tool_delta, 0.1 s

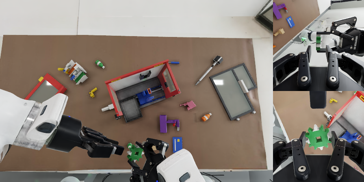R 7 453 -115, -47 86 20, 42 1 91, 52. L -47 422 -92, 78 52 -34, 47 -85 -22, 36. Camera 890, 2 99 14, 100 -2 0

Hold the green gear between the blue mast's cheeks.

R500500498500501499460 L497501498499499500499
